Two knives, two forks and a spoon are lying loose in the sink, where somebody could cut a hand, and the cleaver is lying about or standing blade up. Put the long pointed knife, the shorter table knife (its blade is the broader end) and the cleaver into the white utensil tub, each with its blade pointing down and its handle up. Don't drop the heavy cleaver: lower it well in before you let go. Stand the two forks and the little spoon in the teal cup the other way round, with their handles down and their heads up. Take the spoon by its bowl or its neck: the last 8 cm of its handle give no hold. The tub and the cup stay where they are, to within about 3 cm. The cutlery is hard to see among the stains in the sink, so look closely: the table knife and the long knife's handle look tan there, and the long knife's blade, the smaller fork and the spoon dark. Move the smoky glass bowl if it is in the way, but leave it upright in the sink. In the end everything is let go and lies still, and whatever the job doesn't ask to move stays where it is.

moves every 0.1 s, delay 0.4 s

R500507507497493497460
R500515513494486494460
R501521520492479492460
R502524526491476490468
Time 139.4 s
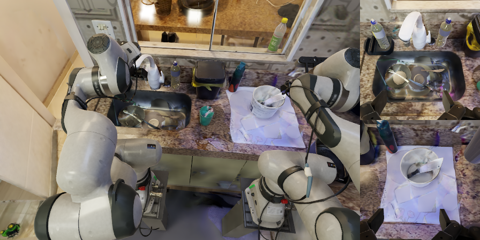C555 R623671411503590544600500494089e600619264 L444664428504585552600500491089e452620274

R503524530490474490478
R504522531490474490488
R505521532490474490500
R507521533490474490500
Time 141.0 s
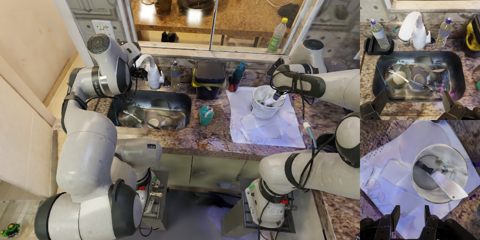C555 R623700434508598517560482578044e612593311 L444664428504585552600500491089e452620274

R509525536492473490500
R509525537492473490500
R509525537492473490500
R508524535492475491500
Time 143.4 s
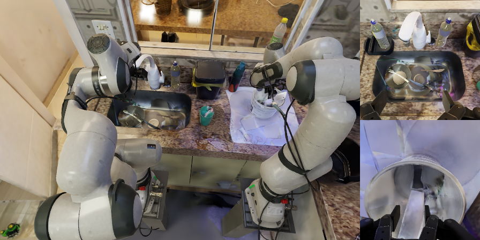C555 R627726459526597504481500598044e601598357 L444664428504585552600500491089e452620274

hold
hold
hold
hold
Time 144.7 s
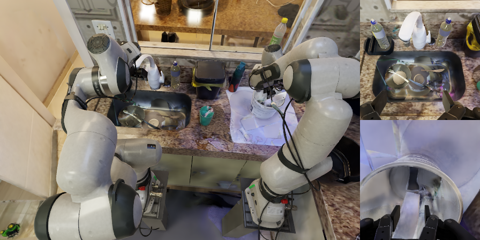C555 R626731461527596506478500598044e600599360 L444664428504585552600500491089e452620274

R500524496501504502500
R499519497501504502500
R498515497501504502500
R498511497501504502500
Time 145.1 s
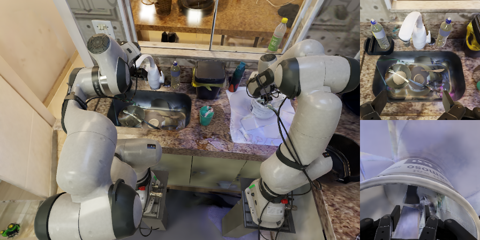C555 R627744461528596505477501597044e597604369 L444664428504585552600500491089e452620274

R498509498501504503500
R498506498501504503500
R498504498501504503500
R498502498501504502460
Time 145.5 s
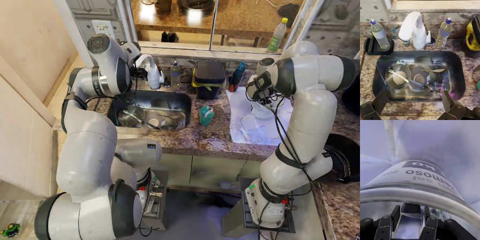C555 R627749460528596505477501597044e597606372 L444664428504585552600500491089e452620274

R497502498500503502460
R497502498500503502460
R497502498500503502467
R497502497500503502467
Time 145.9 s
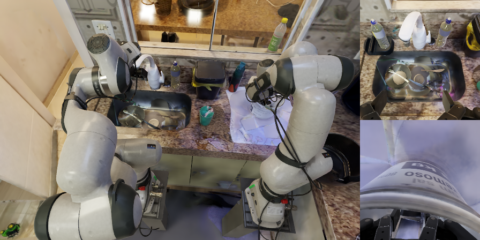C555 R628750460528596505477501597042e597607373 L444664428504585552600500491089e452620274

R497502497500502501467
R497502496
R497502496
R498502496
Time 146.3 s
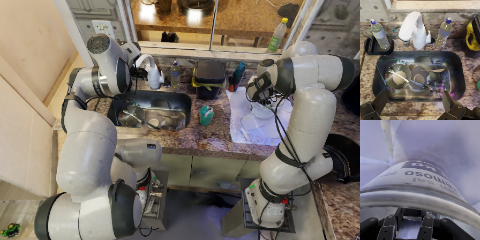C555 R627750461527596506479500598033e597607373 L444664428504585552600500491089e452620274

R498502496
R498496496
R498490496
R498469496
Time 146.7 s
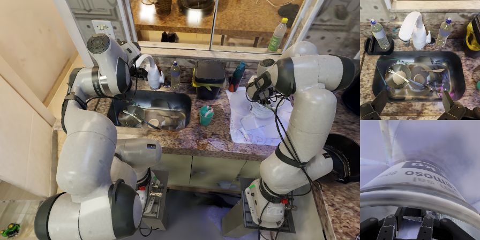C555 R627750461527596506480500598033e597607373 L444664428504585552600500491089e452620274

R499448496
R500428497
R501415498
R502411498
R504412497
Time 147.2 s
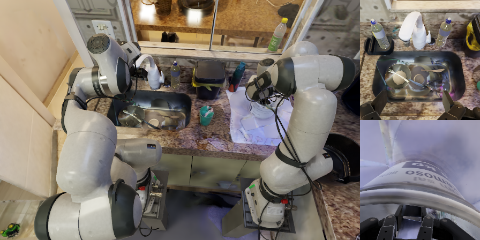C555 R627749460527596505481500598033e598606371 L444664428504585552600500491089e452620274

R505436497500497499490
R506459497499496499490
R506479498499496498490
R506490499498496498490
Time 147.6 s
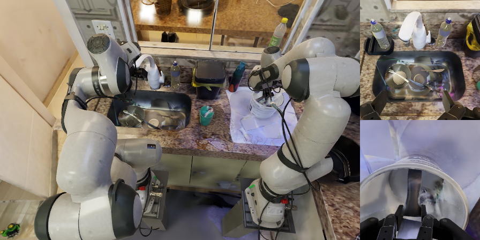C555 R625730460525597505483500599033e600599360 L444664428504585552600500491089e452620274

R506493499498497498490
R506493500498497498490
R506492501499497498490
R506492502
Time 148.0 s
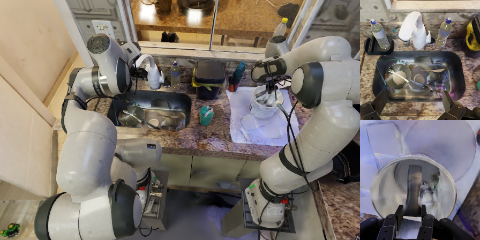C555 R625718460524597506483499599033e602596352 L444664428504585552600500491089e452620274

R506493502
R504495501
R501497500
R499498500
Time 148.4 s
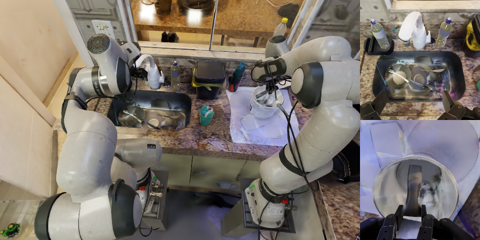C555 R626718459525597504481500598033e602596352 L444664428504585552600500491089e452620274

R498499499
hold
hold
hold
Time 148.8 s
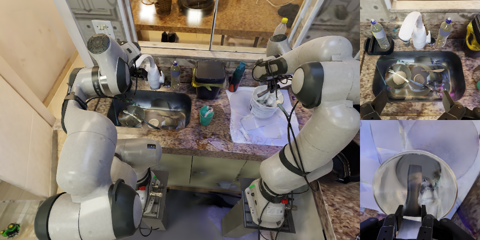C555 R627717460526596505480501598033e602596352 L444664428504585552600500491089e452620274

hold
R503498502504508498490
R506494505507516497490
R507492508510522496490
R507490510512524495490
R508489511513525495490
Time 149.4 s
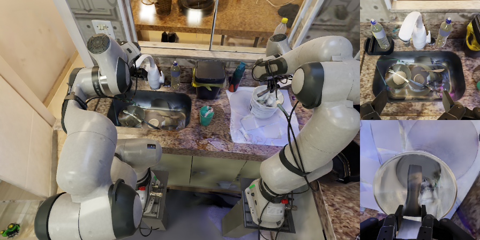C555 R627716460526596505480500598033e602596352 L444664428504585552600500491089e452620274

R507490512514526495490
R507490512514526495490
R507491512514526495490
R507492511514526495490
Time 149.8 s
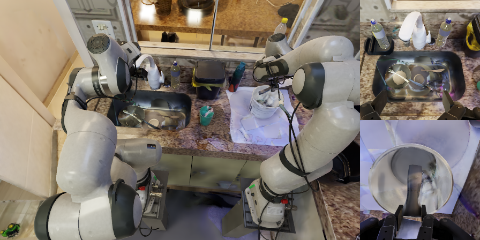C555 R630714462533594508502491600033e602595351 L444664428504585552600500491089e452620274

R507492510514526494490
R507493510514526494490
R507493510514526494490
R507494510515526494490
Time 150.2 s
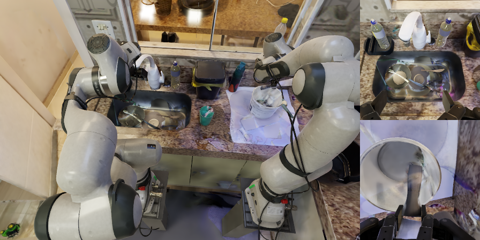C555 R632710464540591511526477594033e602595351 L444664428504585552600500491089e452620274

R507495510515526494490
R507497510515525493490
R507499511515525493490
R507500511515525493490
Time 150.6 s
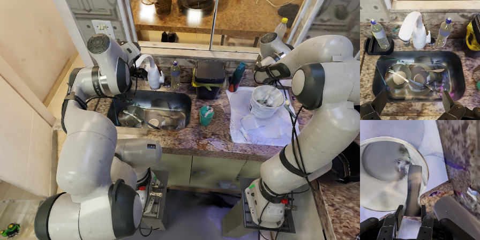C555 R634708465547588513544464582033e602595351 L444664428504585552600500491089e452620274

R507500511515525493490
R507501510515524492490
R507501510515524492490
R506501509516523492490
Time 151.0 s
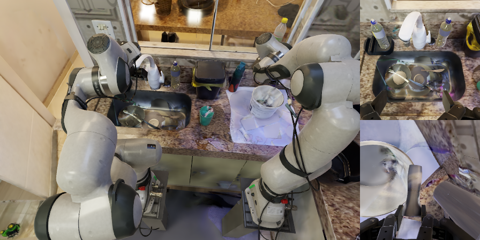C555 R636705467556582513562449560033e601596352 L444664428504585552600500491089e452620274

R506502509516523492490
R506502508517523492490
R506503507517523491490
R506503506517522491490
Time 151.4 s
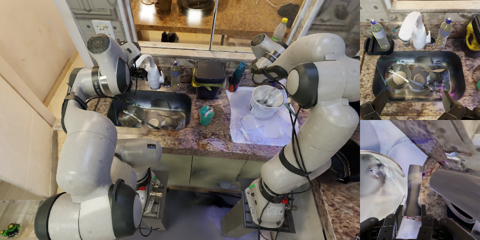C555 R638703467563577511569438538033e599597354 L444664428504585552600500491089e452620274

R506504506517522491490
R506504505517522491490
R506504505517522491490
R506505504518521490490
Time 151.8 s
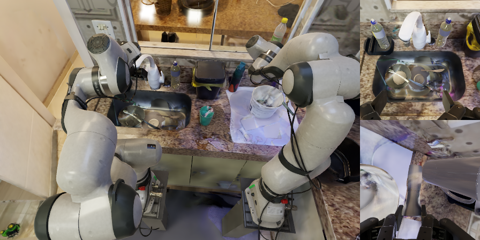C555 R640702468570571508570430510033e597598357 L444664428504585552600500491089e452620274

R506505504518521490490
R506506503518520490490
R505506502518520490490
R505506501518520490490
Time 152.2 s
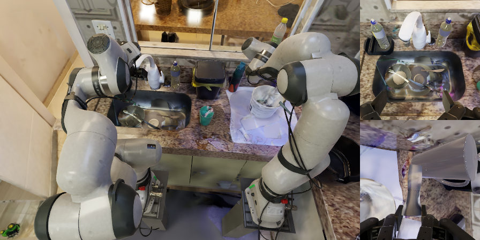C555 R642701467577564503563425478033e595599360 L444664428504585552600500491089e452620274

R505506501518520489490
R505507500518520489490
R505508500518519489490
R504509499518519489490
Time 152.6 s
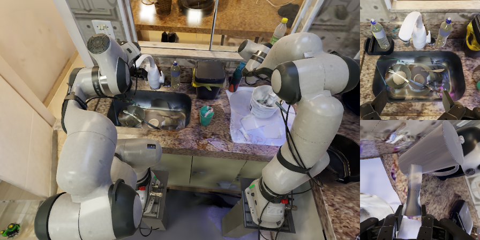C555 R644701466582557498549427452033e592601363 L444664428504585552600500491089e452620274

R503510497518519490490
R502511496518519490490
R501513495518519490490
R499516493519520491490
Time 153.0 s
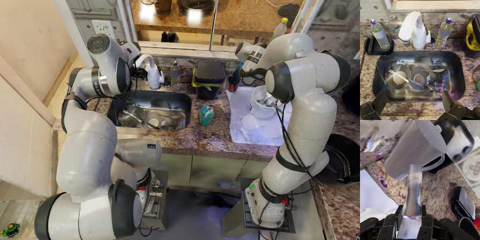C555 R646700465586551493533434433033e589604366 L444664428504585552600500491089e452620274

R497519491519520491490
R495522489519520491490
R494524488518520491490
R493528488518520491490
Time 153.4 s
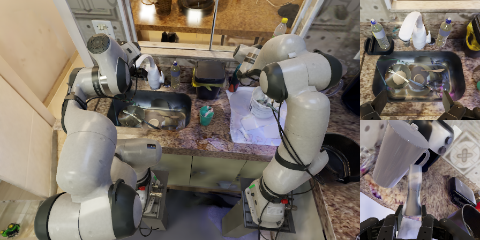C555 R647700463589544487514447416033e587606370 L444664428504585552600500491089e452620274

R492531488518520491490
R492541488517519491490
R493549488516518492490
R495554492511513494490
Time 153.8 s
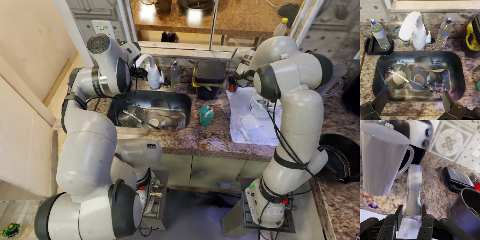C555 R647703459590539479493466406033e583610373 L444664428504585552600500491089e452620274

R497552496505508496490
R497548500502504499490
R497543502
R497539502500502502490
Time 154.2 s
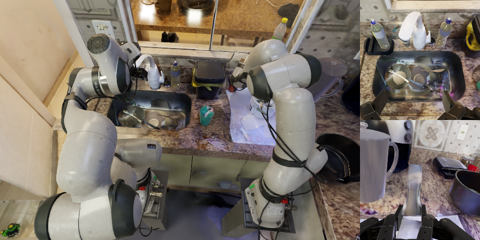C555 R646711455588537471475485404033e580615378 L444664428504585552600500491089e452620274

R497535502500502503490
R497532501500502503490
R497531501500502504490
R497530500499502504490
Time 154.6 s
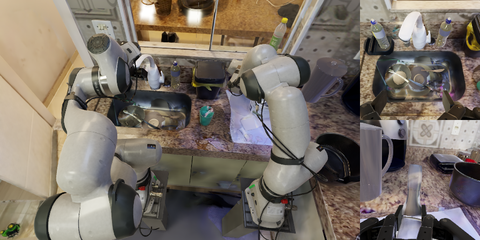C555 R646720454589534469471490405033e577621382 L444664428504585552600500491089e452620274

R497530500499502504490
R498530499499502504490
R498530499500502504490
R498527499500502504514
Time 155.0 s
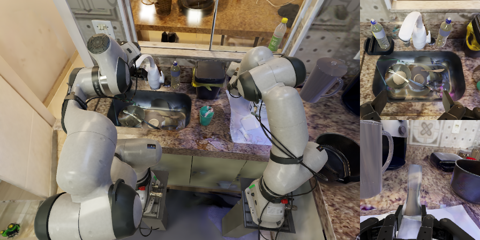C555 R646724455589533469471490405033e575623384 L444664428504585552600500491089e452620274

R498525499500502504514
R498523499500502504514
R498522499500502505508
R498522498499502505500
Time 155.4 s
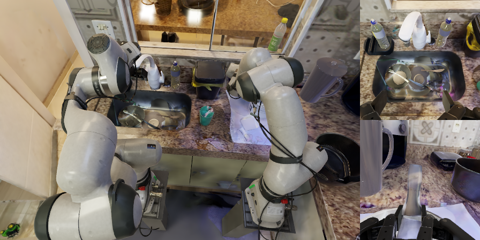C555 R645727455589533469471490405033e575625385 L444664428504585552600500491089e452620274

R498522497499502505500
R499520498499502504500
R500515499499501503500
R500509501
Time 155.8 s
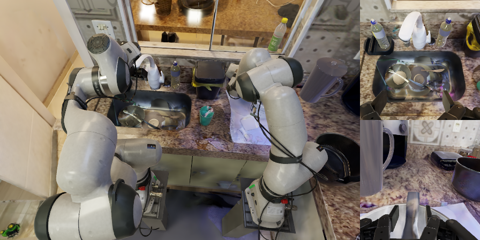C555 R645727455589533470471490405047e575625386 L444664428504585552600500491089e452620274

R500503501
hold
R499497500
R499497500
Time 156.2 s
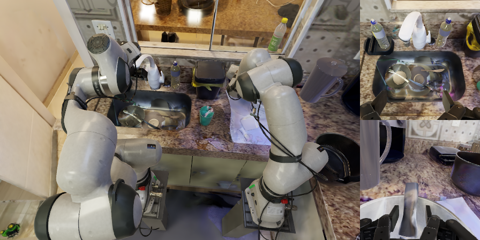C555 R645732454588536468470489405047e576627387 L444664428504585552600500491089e452620274

R499498499
R499498498
R500498498
R500498498
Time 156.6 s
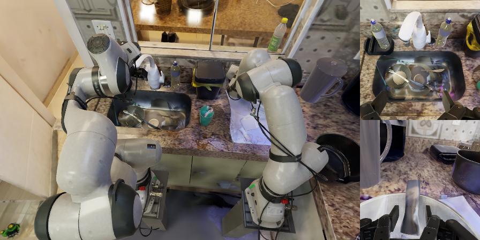C555 R645733455587536468470489405047e576627388 L444664428504585552600500491089e452620274

R500498498
R500498498
R500498498
R500498498
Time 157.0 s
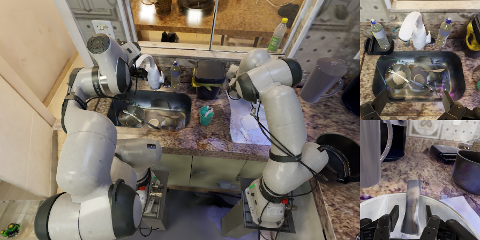C555 R645733455587536468470489405047e576627388 L444664428504585552600500491089e452620274

R500498498
R500498498
R500499498
R500499497
R500499497
R500499497
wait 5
R496487502 L502510504498498499500
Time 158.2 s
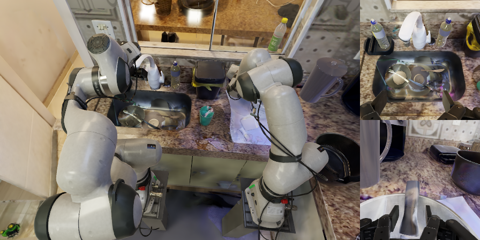C555 R645732454587537468470488405047e576627387 L444664428504585552600500491089e452620274

R492474504 L503521507496495498500
R489461506 L505530510495493497500
R487453508 L506535513494491496500
R486449509 L507536515494491496500
R490461508 L505527512495492497500
R491462507499496502500 L505527512495492497500
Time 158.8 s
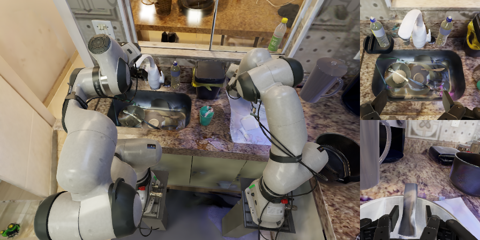C555 R644729454587536467469488406047e576625386 L445666428504586550600499493089e452619275

R492461505497493504500 L505529512495491496500
R491456503496490505500 L506533513495490496500
R494463501497491504500 L505528511496492496500
R495466496497488507500 L506533512495490496500
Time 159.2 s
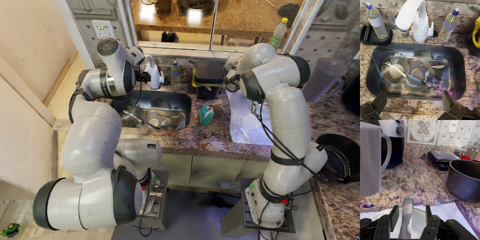C555 R639716455587537467470488406047e576619381 L446675431503589545600497499089e453613281

R496469493496485509500 L508538513494489496500
R498476493496485508500 L507535512495489496500
R498479492496483510540 L508540512494489496460
R497481491496481512540 L508543513494488496460
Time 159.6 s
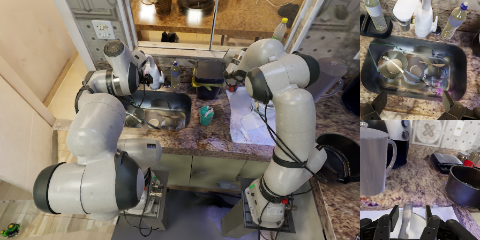C555 R635706456587541471476483404047e579612374 L448684433503591541600494507089e454608287

R498485493497483510539 L507538511495489496460
R497484492497482511529 L508541511494488496460
R496483491497480512520 L509544511494487496470
R496486493498482510511 L508538510495488496480
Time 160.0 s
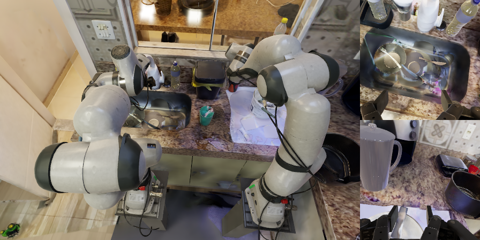C555 R634698453586547479489476403055e585604365 L450694435503593537598491516080e455602296

R496484491498481511500 L509541511494488496491
R495484490498480511500 L509543511494487496500
R496486493498482509500 L508537511495489497500
R496484491498481510500 L509539512495488497500
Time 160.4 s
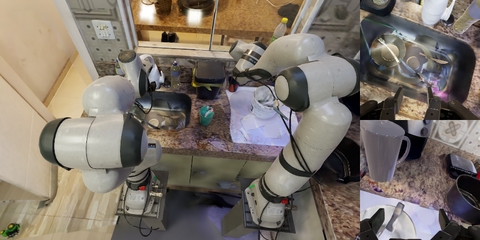C555 R633694449582555488506471405088e593597353 L452705437502595531596489527039e455597308

R496484490498480510500 L510542513495487496500
R497485492499482509500 L510536513496488497500
R497484490500482509500 L511540512495488497500
R497483489500480510500 L511543513495487497500
